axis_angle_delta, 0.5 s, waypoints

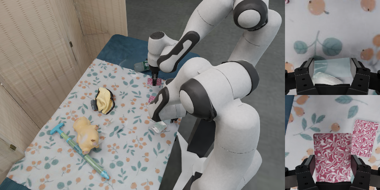R 399 -270 111, -1 1 -100, -24 97 1, 53. L 270 -82 22, 0 0 -100, -100 9 0, 53. Camera 220 535 1068, 18 -57 -80, -95 -30 0

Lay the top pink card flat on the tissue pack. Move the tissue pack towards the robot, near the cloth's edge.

right position: 0.0 0.0 0.0; rotation: -0.36 -0.75 -0.56 0.2; gripper: 4.2
left position: 0.0 0.0 0.0; rotation: 0.22 -0.69 0.69 0.3; gripper: 8.5
